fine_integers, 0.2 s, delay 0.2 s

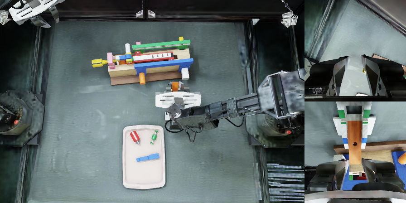R 120 -112 70, 71 1 -71, 0 100 2, 24. L 274 296 228, 9 -5 -99, 50 -86 9, 22. Camera -180 -17 993, 25 -1 -97, 1 -100 1
12033,-11198,7034,33,23582,206,2351,27393,29579,22826,29556,8024,1133,2180

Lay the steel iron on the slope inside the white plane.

11809,-11242,7008,58,23575,140,0,27389,29556,22853,29538,8026,1131,2170
